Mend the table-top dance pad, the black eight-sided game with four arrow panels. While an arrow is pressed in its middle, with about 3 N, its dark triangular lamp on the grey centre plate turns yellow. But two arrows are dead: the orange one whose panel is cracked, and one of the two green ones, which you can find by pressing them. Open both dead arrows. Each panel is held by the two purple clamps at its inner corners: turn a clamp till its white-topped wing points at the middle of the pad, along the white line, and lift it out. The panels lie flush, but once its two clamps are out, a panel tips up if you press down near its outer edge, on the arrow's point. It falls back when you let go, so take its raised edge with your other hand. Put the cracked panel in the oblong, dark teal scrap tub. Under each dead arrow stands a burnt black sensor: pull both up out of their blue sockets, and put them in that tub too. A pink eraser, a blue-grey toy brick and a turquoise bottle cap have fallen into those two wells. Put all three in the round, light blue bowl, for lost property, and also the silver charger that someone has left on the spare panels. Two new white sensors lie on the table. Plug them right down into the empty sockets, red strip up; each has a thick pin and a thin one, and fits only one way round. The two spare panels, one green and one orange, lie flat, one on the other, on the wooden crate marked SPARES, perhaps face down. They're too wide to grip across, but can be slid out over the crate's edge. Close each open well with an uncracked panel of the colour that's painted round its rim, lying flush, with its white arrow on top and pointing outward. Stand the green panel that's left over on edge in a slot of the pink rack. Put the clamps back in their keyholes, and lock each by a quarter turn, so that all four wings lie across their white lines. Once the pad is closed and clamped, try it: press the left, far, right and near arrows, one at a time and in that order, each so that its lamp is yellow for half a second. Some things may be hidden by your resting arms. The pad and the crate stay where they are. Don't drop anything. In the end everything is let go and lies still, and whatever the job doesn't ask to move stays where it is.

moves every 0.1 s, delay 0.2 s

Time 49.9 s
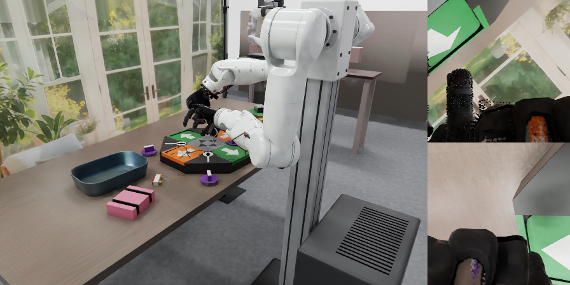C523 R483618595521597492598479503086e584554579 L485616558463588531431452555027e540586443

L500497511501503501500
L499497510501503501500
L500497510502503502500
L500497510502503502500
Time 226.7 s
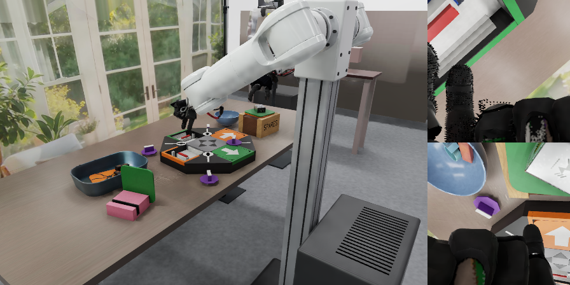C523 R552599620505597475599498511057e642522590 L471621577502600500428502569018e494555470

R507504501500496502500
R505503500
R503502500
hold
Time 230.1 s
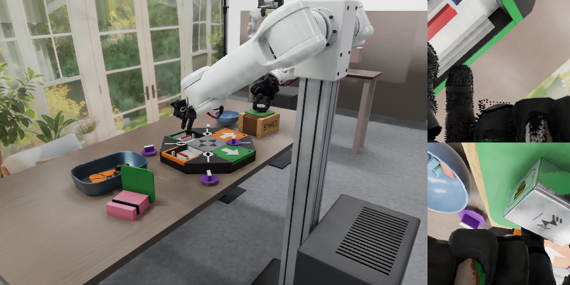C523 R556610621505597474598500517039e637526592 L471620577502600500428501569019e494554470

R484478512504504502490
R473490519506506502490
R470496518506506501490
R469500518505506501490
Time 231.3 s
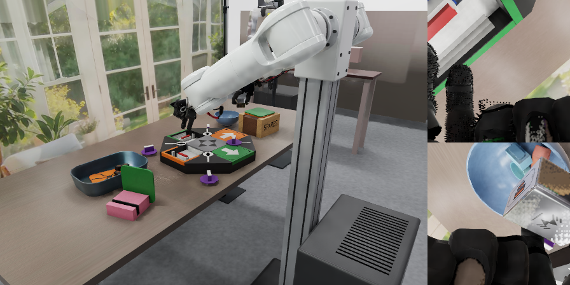C523 R531609638501600492600498496039e623531595 L471620577502600500428501569019e494554470

R475509517505506501490
R473510515505505501490
R482515508503503500490
R491518504
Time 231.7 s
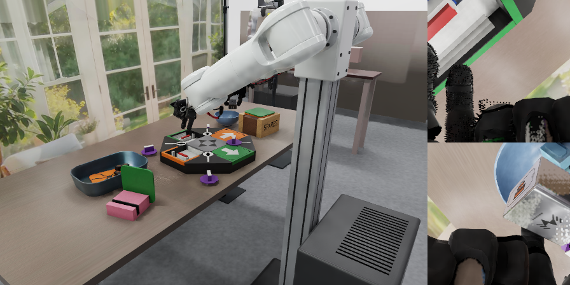C523 R522612643501600498599499489039e614534595 L471620577502600500428501569019e494554470

R496519501
R497514501
R498511501
R500510501
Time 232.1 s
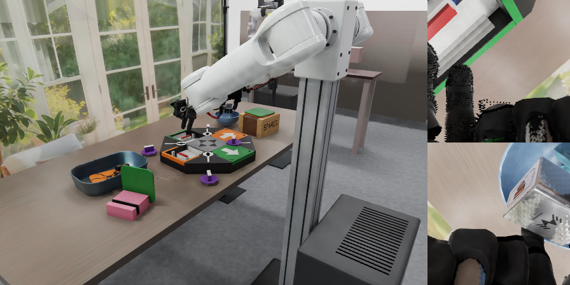C523 R518618645501600500599499487039e607538593 L471620577502600500428501569019e494554470

R501509500
R500508500
R500508500
R500508500
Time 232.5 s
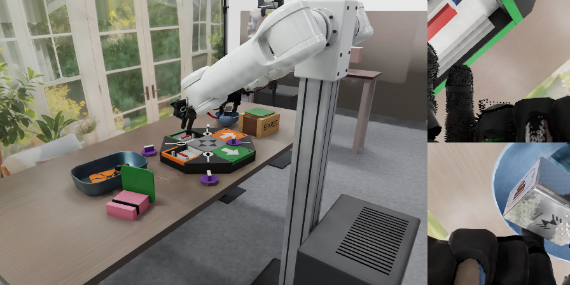C523 R518622645501600500599499487039e604540593 L471620577502600500428501569019e494554470

R501508500
R500504500
hold
R501502500
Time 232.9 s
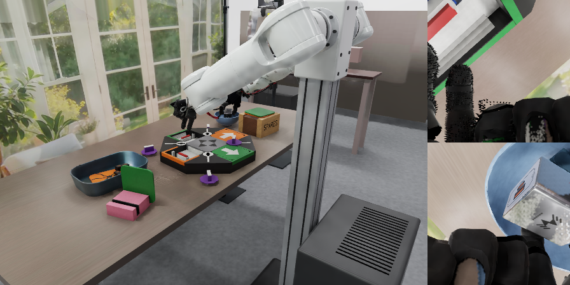C523 R518624645500600500599499487039e603541592 L471620577502600500428501569019e494554470

R502502500
R502502500
R502502500
R501500501
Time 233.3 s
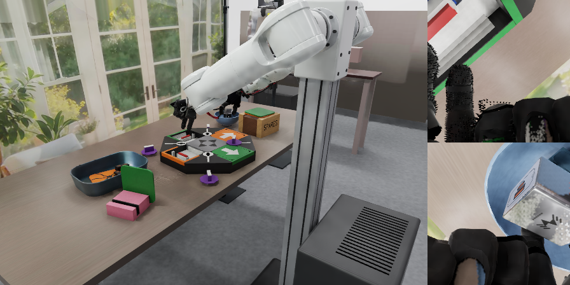C523 R518624645500600500599500487039e602541592 L471620577502600500428501569019e494554470

hold
hold
R500500501500501501516
R500500501500501501516
R501500500500500500513
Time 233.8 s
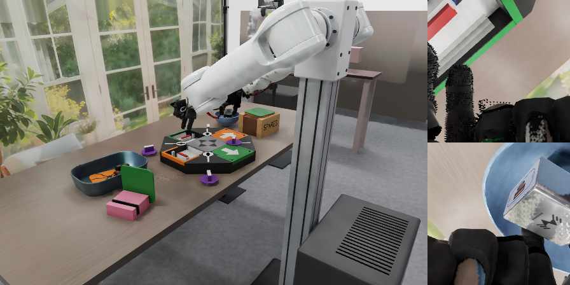C523 R518625645501600500599499487039e603541592 L471620577502600500428501569019e494554470

hold
hold
hold
hold
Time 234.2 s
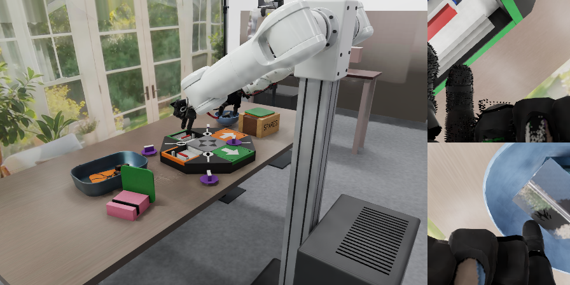C523 R518625645500600500599500486050e603541592 L471620577502600500428501569019e494554470

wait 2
R500489500
R500477500
R503465498
R508461495
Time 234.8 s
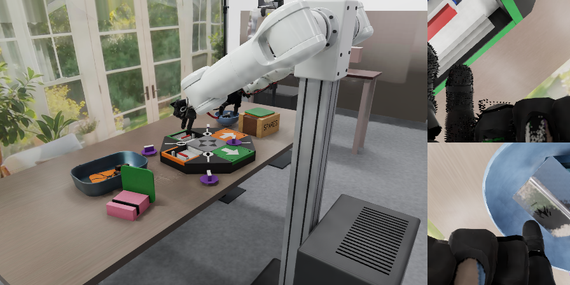C523 R518623645501600500599499486050e605540592 L471620577502600500428501569019e494554470

R518470489
R526480485
R529488483500499500500
R530490483
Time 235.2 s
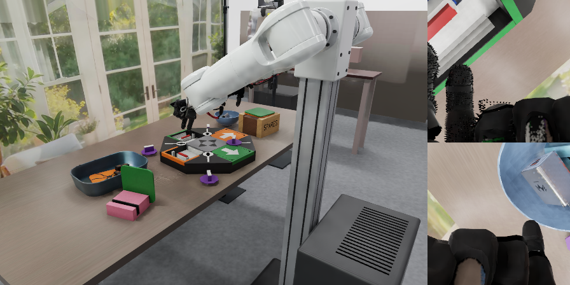C523 R523610641500600500599500487050e618533595 L471620577502600500428501569019e494554470

R530490482500499501500
R530491482
R530492481
R531492480500499499500
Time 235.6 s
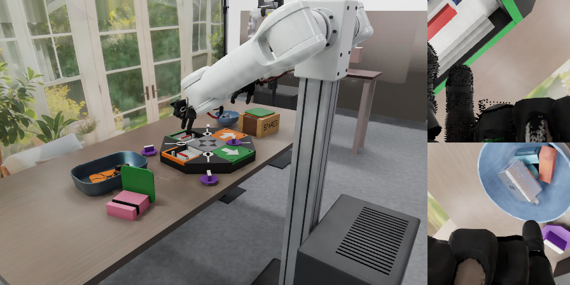C523 R534606634500600500599500488050e632527593 L471620577502600500428501569019e494554470

R530493481
R531494482500499500500
R532494481
R532495482500499499500
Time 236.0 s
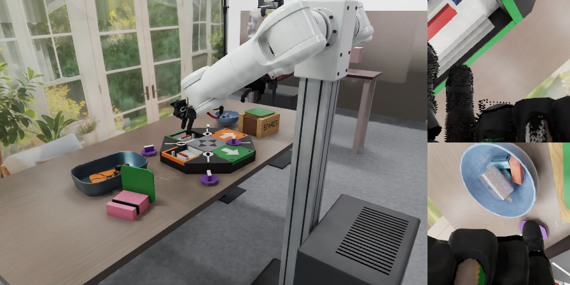C523 R546602626500600500599500490050e644521589 L471620577502600500428501569019e494554470

R529499484500498500500
R526503487
R524505490499499499500
R519504491
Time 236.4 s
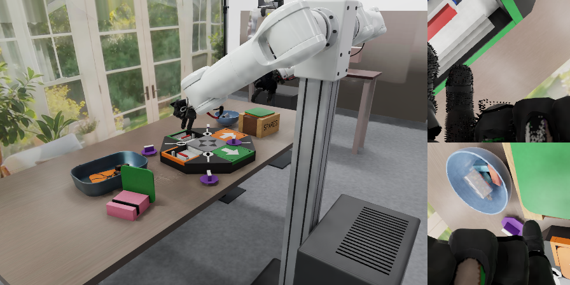C523 R557601620499600501600501492050e653515584 L471620577502600500428501569019e494554470

R512503494500499500500
R509505496
R508506497500499500500
R508506497
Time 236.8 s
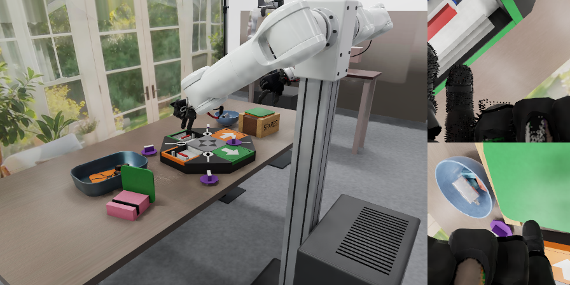C523 R564602617500600501600500494050e656512582 L471620577502600500428501569019e494554470

R507505498
R507505499499499500500
R506506499
R507506500
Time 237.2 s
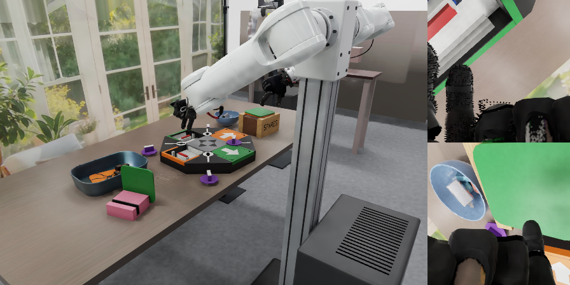C523 R566604616500600500600500495050e657511581 L471620577502600500428501569019e494554470

R504504499
R502502500
hold
hold
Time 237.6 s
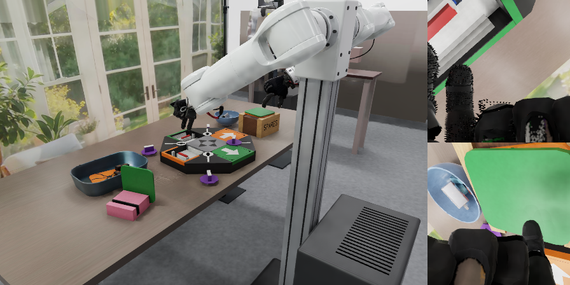C523 R568605615500600500600500496050e657511581 L471620577502600500428501569019e494554470

R500500501500500500460
R500500501500500500460
R500500500500499500476
R500500500500499500492
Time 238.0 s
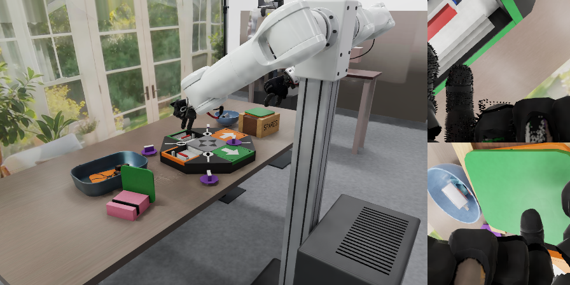C523 R568605616500600500600500496018e657511581 L471620577502600500428501569019e494554470

hold
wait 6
R491504501
R483508502
R477510503
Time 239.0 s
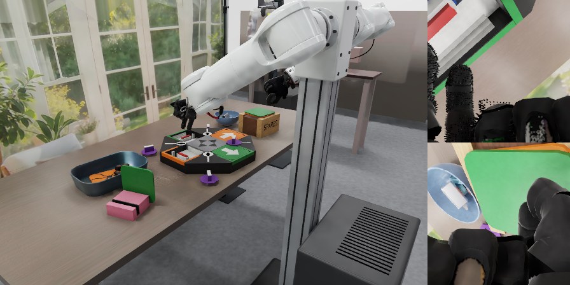C523 R568606616500600500600500497000e656512582 L471620577502600500428501569019e494554470

R475510504
R475510504
R477511503
R486510502
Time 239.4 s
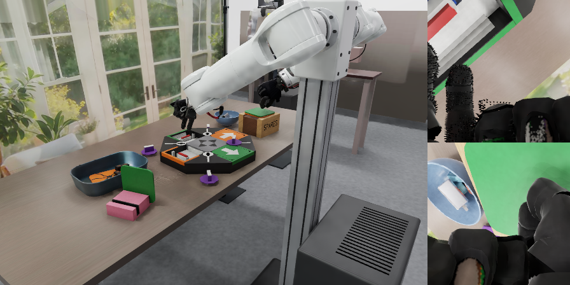C523 R560610617501600500600499497000e651517585 L471620577502600500428501569019e494554470

R494510501
R500507500
R501504499
R497504493
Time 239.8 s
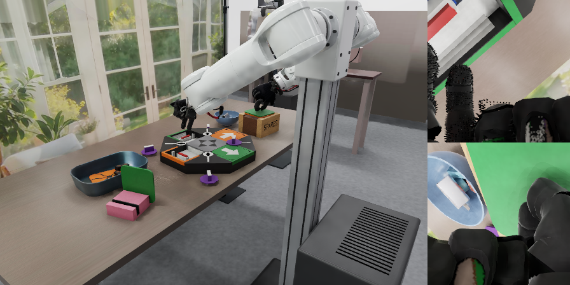C523 R555613618499600500600501497000e647520588 L471620577502600500428501569019e494554470

R492504488
R488504483
R487504480
R493504485
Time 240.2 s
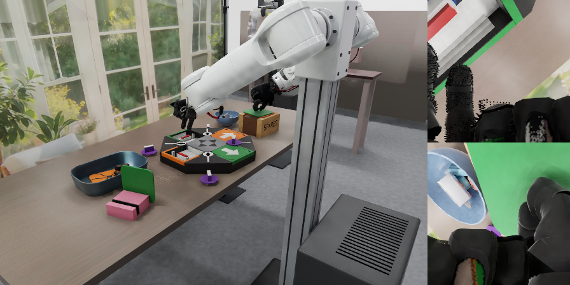C523 R552613617499600501600501496000e647521588 L471620577502600500428501569019e494554470

R494504486
R494504487
R493503485
R496504489
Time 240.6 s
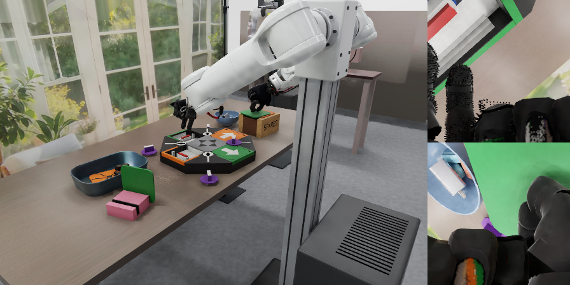C523 R549613613499600501600501496000e646522588 L471620577502600500428501569019e494554470

R498497491
R499489492
R499490496
R499494502
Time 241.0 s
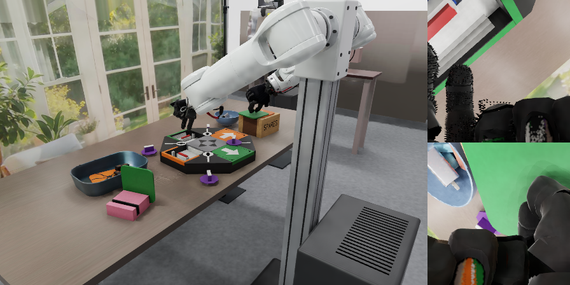C523 R547613609500600500600500497000e645522589 L471620577502600500428501569019e494554470

hold
hold
R502502505
R503506509
R503509507
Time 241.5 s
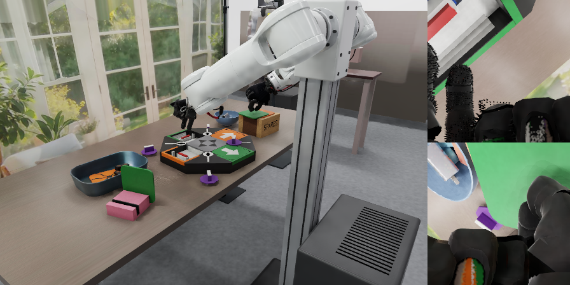C523 R547611609500600500600500497000e646521588 L471620577502600500428501569019e494554470

R501510501
R500507499
R500503499
R500503494
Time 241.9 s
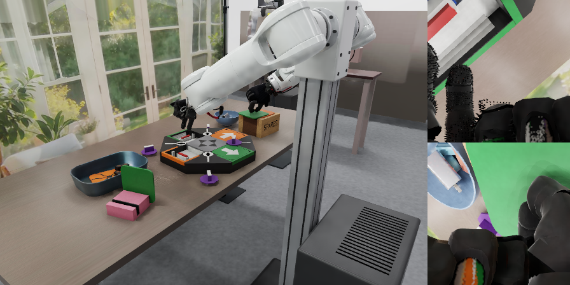C523 R547613611500600500600500497000e645522589 L471620577502600500428501569019e494554470

R498502491
R498502490
R499496493
R500490496
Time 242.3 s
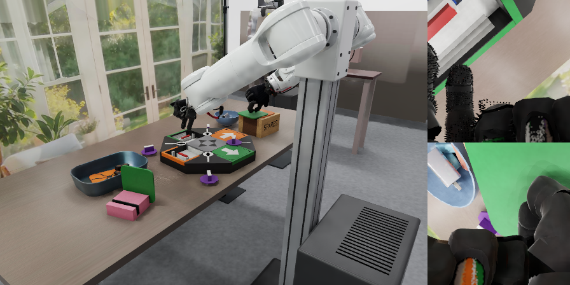C523 R546613610500600500600500496000e645522589 L471620577502600500428501569019e494554470

R500490500
R500495502
R500499500
hold
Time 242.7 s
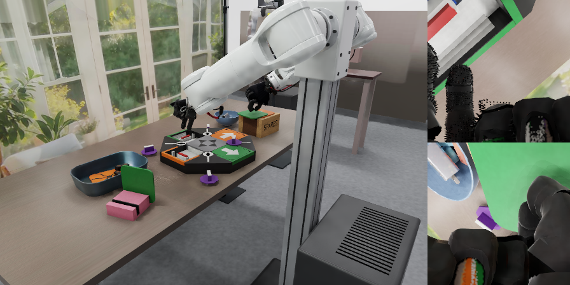C523 R546611609500600500600500497000e646521589 L471620577502600500428501569019e494554470

hold
R492492497502500497526 L496494491
R485484494503499493526 L492488482
R479482494503497491515 L487482475
R479486498504496490500 L487479473
R482490499503497492500 L489482477
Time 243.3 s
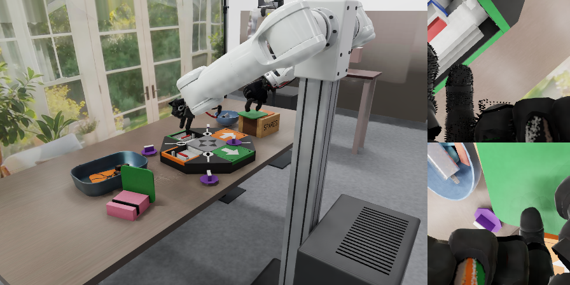C523 R545609608507600502600493496022e645521589 L469618574502600499428502569019e491554466

R481490501504497490500 L491484479
R482491503505496485500 L492484479
R478489501505495485500 L494490487
R478490501505495486500 L498496497
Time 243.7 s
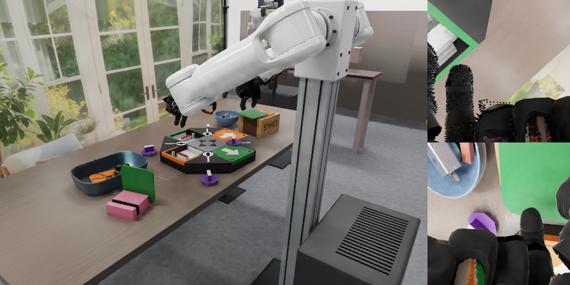C523 R539605608527596509596473500023e636524592 L465611562502600500428502569019e485551455

R481494499505495485500
R483496497506496485500
R486499494506495485500
R489501492505495484500
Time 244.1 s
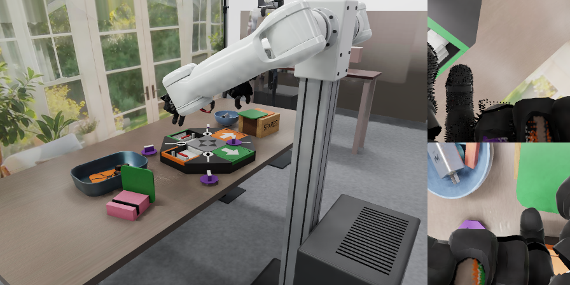C523 R534603608548586518587451502023e620527596 L463609560502600500428501569019e484550452

R493504490505496484500
R495506489505495484500
R499509487505495484500
R500511485505495484500
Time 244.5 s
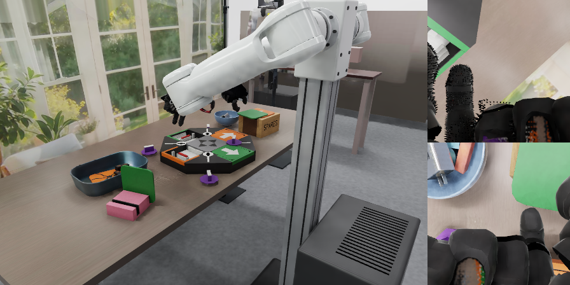C523 R532604606566570527573431502023e605529596 L464609560502600500428501569019e484550452

R503514483505495483500
R505515482505495484500
R503509488503497491500
R503509489503498492500e480496494
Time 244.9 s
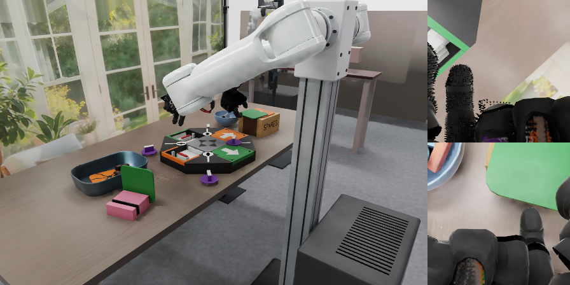C523 R534609600578550536554416500023e593531593 L464609560502600500428501569019e484550452

R505510490504498490500e476495493
R504508491504497490500
R502505494502498494500
R501505495502498495500
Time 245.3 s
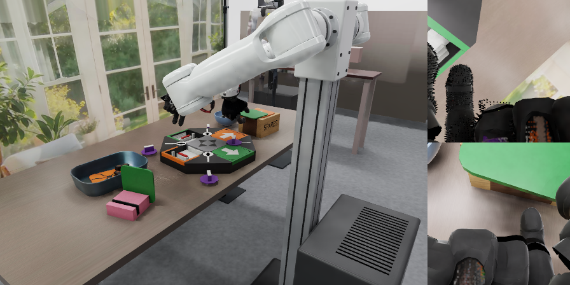C523 R536613595583537541542409498023e584531591 L464609560502600500428501569019e484550452

R503505494502499494500e483492494
R503506493501499494500e482490494
R500502498503498495500
R501503497502498496500
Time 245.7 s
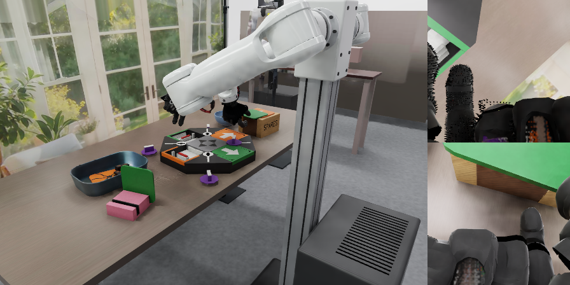C523 R537615592585529543534406497023e579531588 L464609560502600500428501569019e484550452

R502505495502498495500
R502504496501499496500e487493494
R501502497e490490496
R498497503
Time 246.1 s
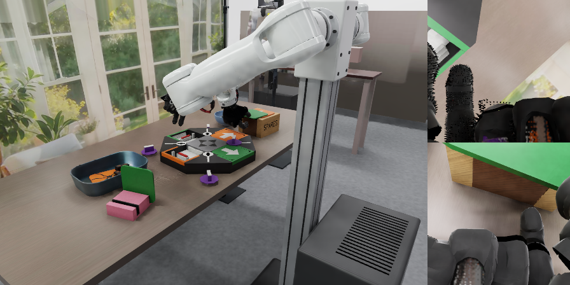C523 R538616591586523545528404495023e575530586 L464609560502600500428501569019e484550452

R499499501
hold
hold
hold
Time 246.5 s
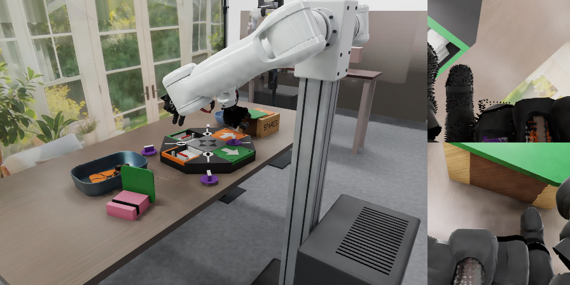C523 R538616591586522546527404495023e573528585 L464609560502600500428501569019e484550452

R505500504
R509499508500499500500
R508499508
R507499506
R507500506e502490503
R508500506e501489503
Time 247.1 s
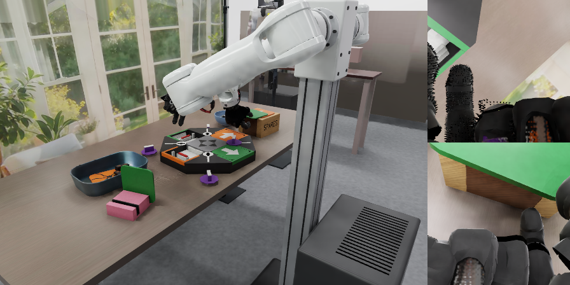C523 R541616593586522546527404495023e575527587 L464609560502600500428501569019e484550452

R504498506
R504499504
R505499505
R506500506
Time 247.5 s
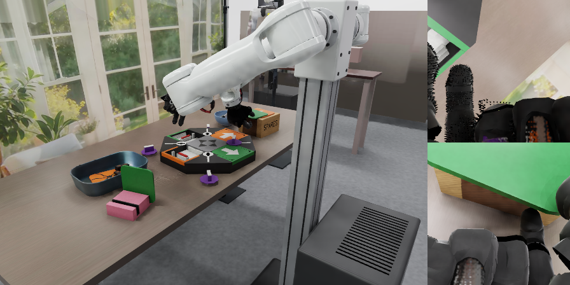C523 R543616595586522546528404495023e575524588 L464609560502600500428501569019e484550452

R505500505
R504500502
hold
hold
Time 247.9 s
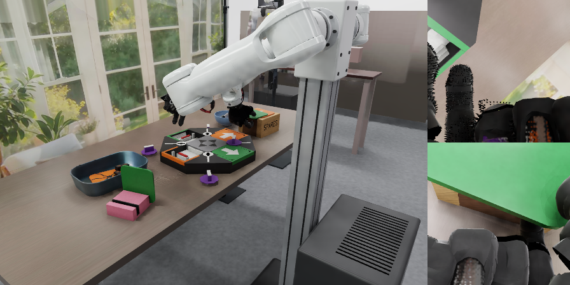C523 R544616596586522546527404495023e577524588 L464609560502600500428501569019e484550452

hold
hold
R500499501500500500476
R500500501500500500476
hold
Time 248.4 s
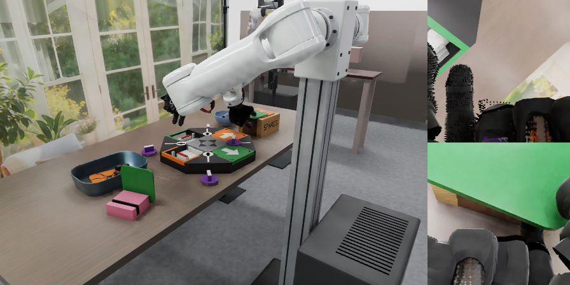C523 R545616597586522546527404495023e577524589 L464609560502600500428501569019e484550452

hold
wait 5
R499490498
R498480497
R493470496498499505500
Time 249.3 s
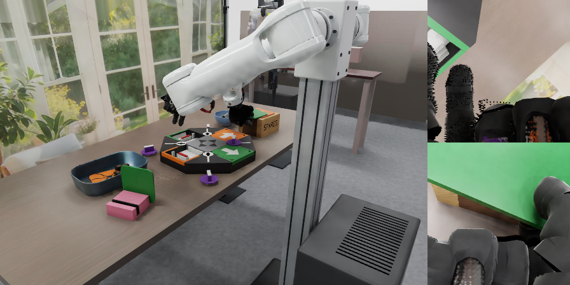C523 R545616597586522546527404495003e578523589 L464609560502600500428501569019e484550452

R491466494495500509500
R492472493491501512500
R493481494489500515500e531482512
R495486495489500516500
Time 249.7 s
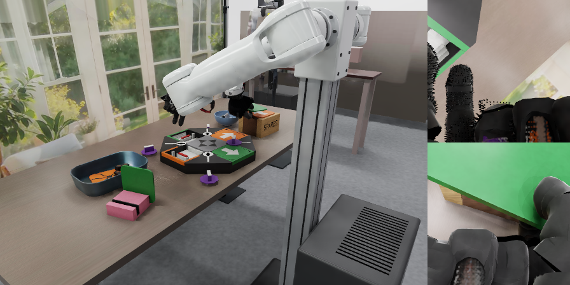C523 R543606594584531545534406501003e583517592 L464609560502600500428501569019e484550452

R496486495489501515500
R496487494488501515500
R495488494488501516500
R496488494488501516500
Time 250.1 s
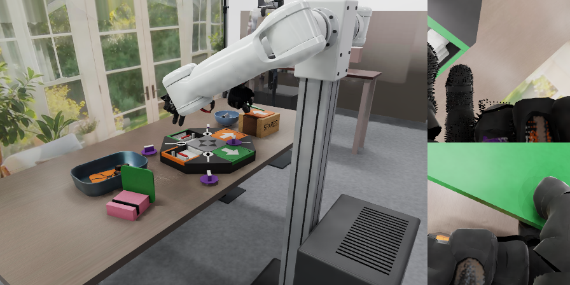C523 R540601591574555537554417516003e596513596 L464609560502600500428501569019e484550452

R497488494488501515500
R497489493488501515500
R497490493488501515500
R498490493488501515500
